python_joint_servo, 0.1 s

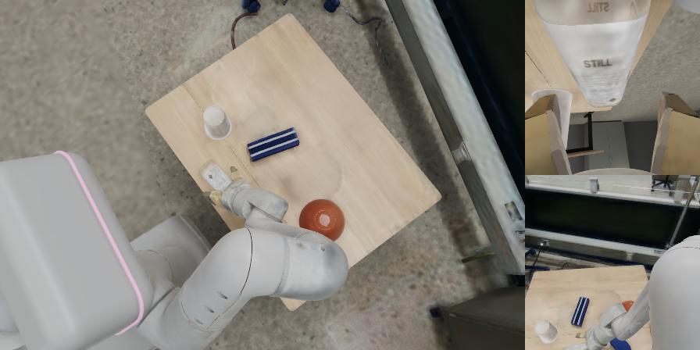R joints 15 34 39 135 -75 -17 -157, 298 133 76, -22 65 -73, -97 -21 11, 93. Camera 294 -117 1394, 10 15 -98, 84 -55 0
arm.servo_j([0.265, 0.598, 0.676, 2.356, -1.300, -0.291, -2.747])
arm.gripper.move(0.093)

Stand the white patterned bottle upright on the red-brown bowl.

arm.servo_j([0.275, 0.488, 0.700, 2.418, -1.399, -0.131, -2.608])
arm.gripper.move(0.094)
